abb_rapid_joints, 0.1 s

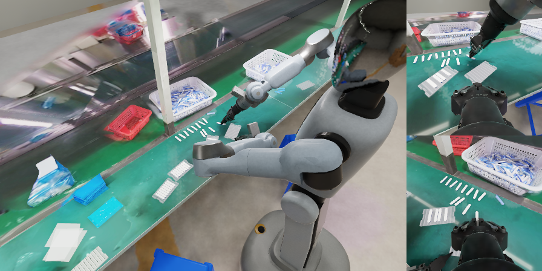R joints 30 42 -91 100 111 -19 30, 556 -166 34, 50 19 -85, 36 -93 0, 8. L joints -8 -75 87 -105 -96 -9 -63, 441 -128 11, 68 -36 -64, -47 -88 0, 0. Camera -13 731 1016, 43 -55 -72, -79 -61 0
T_ROB_R: MoveAbsJ [29.5,41.8,-91.0,100.1,110.9,-18.6,29.6], vmax, fine, tool0;
T_ROB_R: g_MoveTo 7.6;
T_ROB_L: MoveAbsJ [-8.4,-74.6,87.4,-105.0,-95.8,-8.9,-63.4], vmax, fine, tool0;
T_ROB_L: g_MoveTo 0.0;

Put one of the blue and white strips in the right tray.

T_ROB_R: MoveAbsJ [30.3,37.5,-91.6,106.2,111.6,-17.2,33.1], vmax, fine, tool0;
T_ROB_R: g_MoveTo 0.0;
T_ROB_L: MoveAbsJ [-8.3,-74.6,87.5,-105.0,-96.0,-8.8,-63.5], vmax, fine, tool0;
